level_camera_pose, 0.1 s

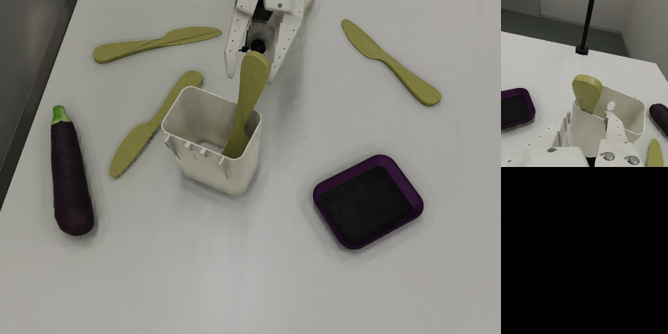R -1 362 278, -11 36 -93, -98 -19 4, 31. Camera 495, -1 90 43, 100 1 0
R500591319489536407402481504031

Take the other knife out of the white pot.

R500590319489535407402482504031
